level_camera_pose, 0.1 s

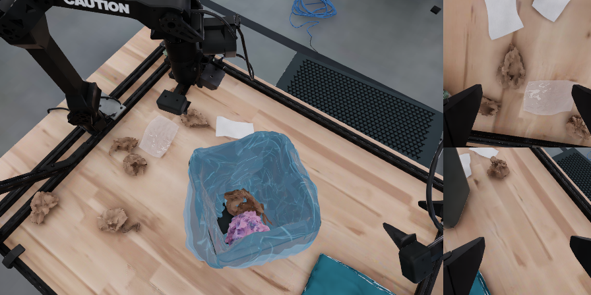R 323 516 94, -32 74 60, 88 0 47, 79. L -79 559 382, 2 100 -4, -39 -3 -92, 78. Camera 710, -1 91 41, 100 1 0
R581629273468574560588500547079 L480640346502600496461497408078

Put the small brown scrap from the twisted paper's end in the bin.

R581629273468574559588500547079 L480644347501600498461498408080
